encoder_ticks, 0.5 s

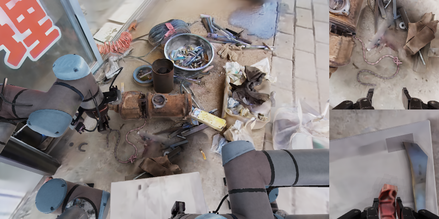R joints 178 -120 123 -105 -91 6, -115 -47 273, 3 22 -97, -99 13 0, 31. L joints -105 -60 -114 -96 89 -118, 229 182 306, -1 0 -100, -97 -23 1, 48. Camera -88 -36 924, 52 -1 -85, -4 -100 -2
4073,681,3446,852,1010,2120,31,852,1369,748,952,3065,708,48

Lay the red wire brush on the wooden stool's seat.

4078,685,3477,816,1009,2123,0,852,1369,748,952,3065,708,48
